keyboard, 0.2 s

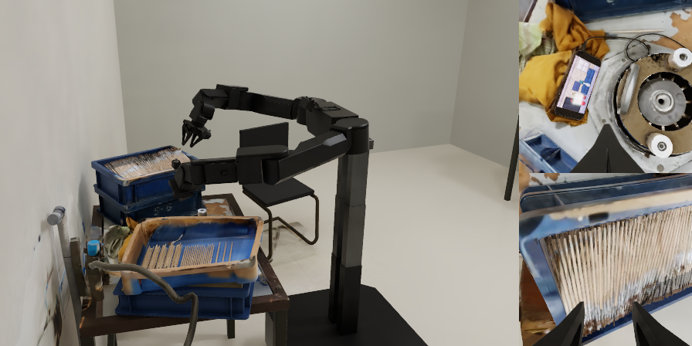R -303 631 2091, -46 89 -5, -71 -40 -58, 39. L -283 719 1705, -31 81 49, 85 0 53, 0. Base. Camera 942, 0 34 94, 100 0 0

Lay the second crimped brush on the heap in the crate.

R> d1 r1
